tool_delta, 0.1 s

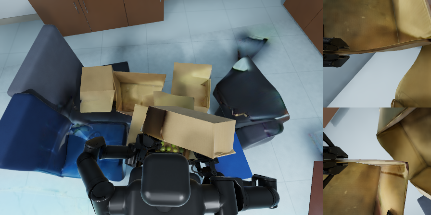R 205 1019 308, -20 -19 96, -72 -64 -27, 8. L -27 970 359, 35 -49 80, -82 26 52, 13. Camera 1370, 0 90 43, 100 0 0

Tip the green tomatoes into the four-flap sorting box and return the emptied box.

R499500502500499500492 L502501497500501500487
